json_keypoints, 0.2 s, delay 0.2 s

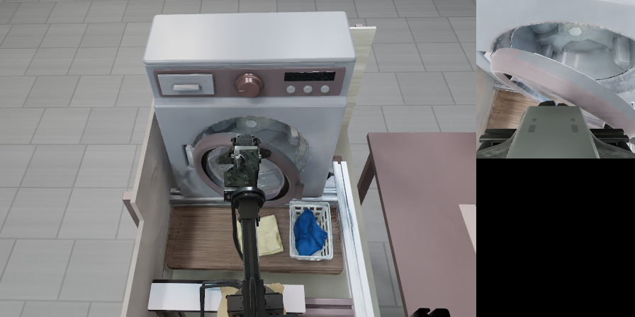R 248 27 319, 59 8 -81, 17 -98 3, 0. Camera -201 -3 927, 59 5 -80, 3 -100 -4
{"arm": {"points": [177.1, 16.6, 415.6, 245.8, 36.4, 318.7, 249.3, 16.7, 319.2]}}

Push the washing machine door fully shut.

{"arm": {"points": [199.2, 7.7, 414.5, 272.2, 23.3, 320.1, 273.7, 3.4, 320.1]}}
